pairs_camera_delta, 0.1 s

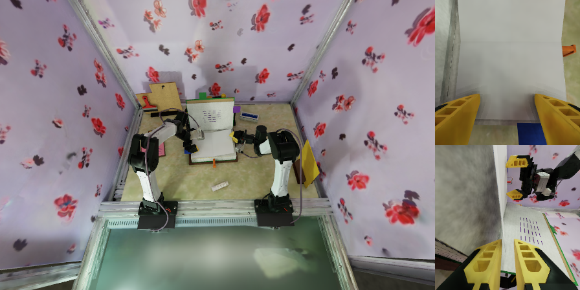R 85 -54 1031, -95 -19 23, -12 -47 -87, 16. L -125 -10 1027, 53 38 76, 9 86 -50, 81. Camera 963, 0 -50 -86

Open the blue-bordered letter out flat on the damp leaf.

R: position x=+14 y=-1 z=+1 rotation rx=-2.1 ry=+0.6 rz=+0.1 grip=+1 | L: position x=-5 y=+4 z=+7 rotation rx=+0.1 ry=-0.2 rz=-0.5 grip=+1
